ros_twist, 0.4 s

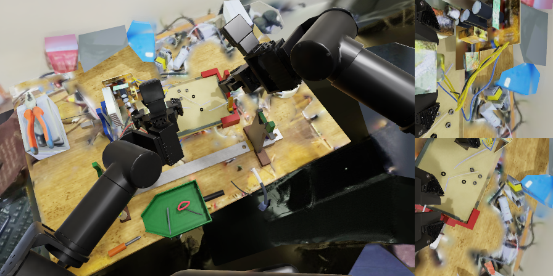R 611 -132 140, 51 26 -82, 53 -84 7, 10. L 620 82 61, 77 11 -62, 14 -99 0, 65. Camera 157 24 823, 40 -9 -91, -21 -98 0

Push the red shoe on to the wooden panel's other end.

right_twist: {linear: {x: -0.006, y: -0.006, z: -0.029}, angular: {x: -0.07, y: 0.20, z: 0.42}}
right_gripper: {position: 0.000}
left_twist: {linear: {x: 0.000, y: 0.000, z: 0.000}, angular: {x: 0.00, y: 0.00, z: 0.00}}
left_gripper: {position: 0.025}
